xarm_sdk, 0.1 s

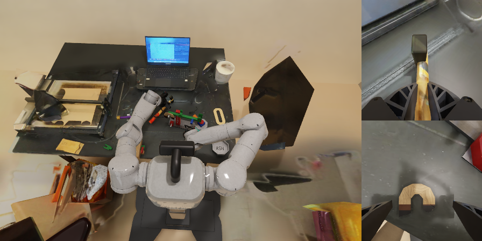R 294 -51 61, 23 11 -97, 44 -90 0, 89. L 654 108 42, 46 -36 -81, -61 -80 1, 17. Camera -198 -22 1261, 50 2 -86, 5 -100 1
right.set_servo_cartesian([294.3, -51.1, 61.2, -179.9, -14.8, 25.9])
right.set_gripper_position(844)
left.set_servo_cartesian([653.6, 108.1, 42.4, 179.5, -36.0, -37.0])
left.set_gripper_position(163)

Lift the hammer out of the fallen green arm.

right.set_servo_cartesian([296.6, -37.8, 57.2, -180.1, -13.7, 26.4])
left.set_servo_cartesian([655.9, 106.4, 39.4, 179.5, -36.4, -37.2])
left.set_gripper_position(0)
